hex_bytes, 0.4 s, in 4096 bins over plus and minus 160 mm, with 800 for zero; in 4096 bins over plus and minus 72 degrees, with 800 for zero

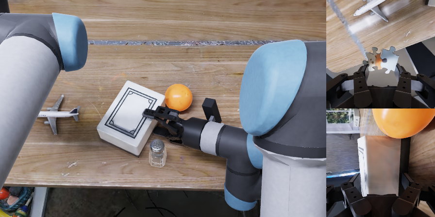R -28 740 361, -84 35 41, 31 94 -16, 75. L -326 600 310, -15 94 -31, 90 0 -44, 46. Camera 796, 0 88 48, 100 0 0

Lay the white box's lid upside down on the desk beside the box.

7FF7E67F28038007FC78C8008008008008008007E0
